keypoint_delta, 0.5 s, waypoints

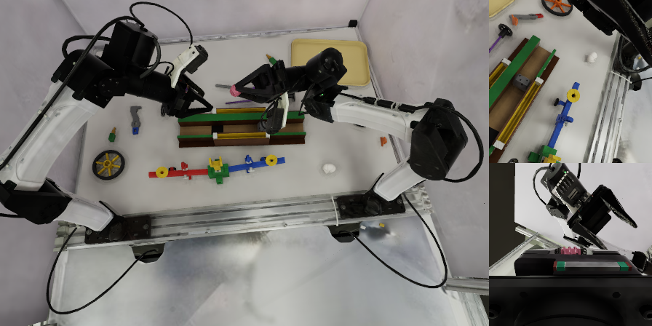R -18 480 351, -91 -23 -35, -33 90 27, 25. L -102 531 355, 76 64 11, 41 -34 -85, 55. Camera 885, -1 93 36, 100 2 0

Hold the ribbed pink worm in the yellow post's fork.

R500500500498504502502495499 L486472485510479500551427513
